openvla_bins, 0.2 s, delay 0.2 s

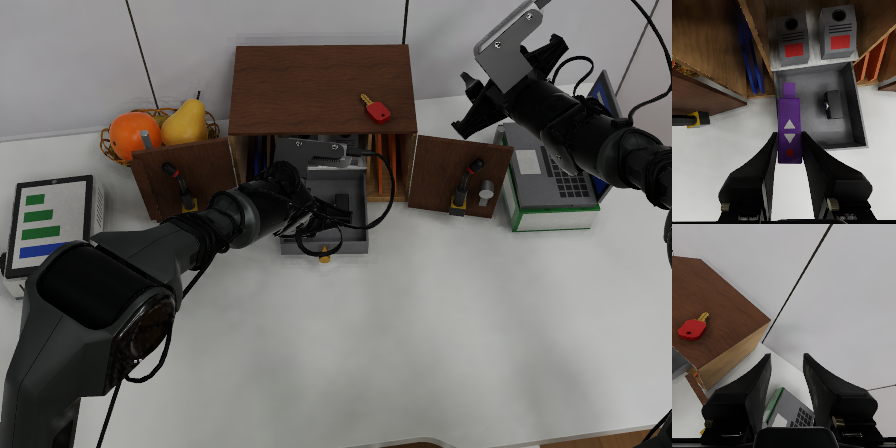R 192 -204 910, -29 -49 82, 75 -65 -13, 40. L -63 -8 964, -2 9 100, 99 10 1, 28. Camera 869, 0 -56 -83

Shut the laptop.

172 125 128 113 142 148 101 127 134 137 129 127 128 0
